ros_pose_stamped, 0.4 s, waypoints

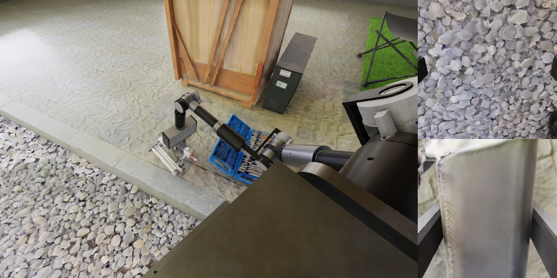R 663 -347 58, 19 0 -98, 1 -100 0, 44. L 531 415 212, -1 0 -100, -1 -100 0, 82. Base. Head -42 50. Camera 126 -53 822, 48 -43 -77, -67 -74 0
right_pose: {position: {x: 0.6627, y: -0.3471, z: 0.0575}, orientation: {x: 0.995, y: 0.004, z: 0.096, w: 0.001}}
right_gripper: {position: 0.0444}
left_pose: {position: {x: 0.5311, y: 0.4148, z: 0.2119}, orientation: {x: -1.000, y: 0.007, z: 0.006, w: 0.002}}
left_gripper: {position: 0.0820}
base: {forward: 0.0000, left: 0.0000, turn_left: 0.000}
head: {pan: -0.729, tilt: 0.872}

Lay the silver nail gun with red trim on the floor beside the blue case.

right_pose: {position: {x: 0.5972, y: -0.3303, z: 0.0601}, orientation: {x: 0.995, y: 0.002, z: 0.098, w: 0.001}}
right_gripper: {position: 0.0000}
left_pose: {position: {x: 0.5310, y: 0.4150, z: 0.2116}, orientation: {x: -1.000, y: 0.006, z: 0.007, w: 0.002}}
base: {forward: -0.0001, left: 0.0000, turn_left: 0.000}
head: {pan: -0.727, tilt: 0.872}
